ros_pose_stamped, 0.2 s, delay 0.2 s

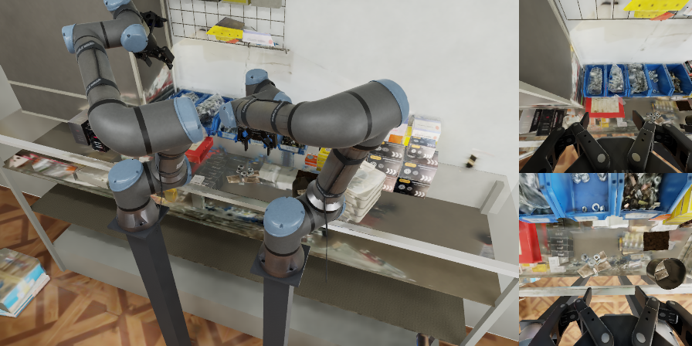R 321 -75 166, 2 0 -100, 1 -100 0, 87. L 383 333 421, 49 -2 -87, 0 -100 2, 88. Camera -696 -447 978, 72 26 -65, 34 -94 0
right_pose: {position: {x: 0.3215, y: -0.0754, z: 0.1659}, orientation: {x: 1.000, y: 0.003, z: 0.008, w: 0.001}}
right_gripper: {position: 0.0872}
left_pose: {position: {x: 0.3835, y: 0.3332, z: 0.4212}, orientation: {x: 0.968, y: 0.003, z: 0.252, w: 0.009}}
left_gripper: {position: 0.0875}

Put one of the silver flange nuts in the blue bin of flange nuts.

right_pose: {position: {x: 0.3112, y: -0.0330, z: 0.1065}, orientation: {x: 1.000, y: 0.002, z: 0.000, w: 0.002}}
